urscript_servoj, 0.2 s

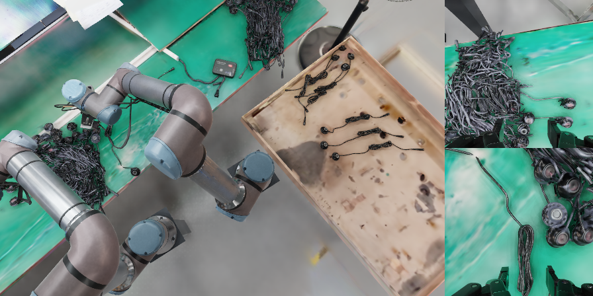R joints 116 -59 91 -123 -90 67, 526 176 207, 1 0 -100, 64 77 0, 48. L joints 110 -90 102 -101 -89 20, 408 519 396, -1 0 -100, 0 100 0, 56. Camera -97 -16 1508, 19 -12 -97, -53 -85 0
servoj([2.0238, -1.0265, 1.5956, -2.1471, -1.5639, 1.1637]) # right
rq_move(115) # right
servoj([1.9136, -1.5713, 1.7824, -1.7683, -1.5612, 0.3505]) # left
rq_move(91) # left

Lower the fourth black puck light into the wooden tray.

servoj([2.0333, -0.9692, 1.6308, -2.2356, -1.5636, 1.1734]) # right
rq_move(93) # left
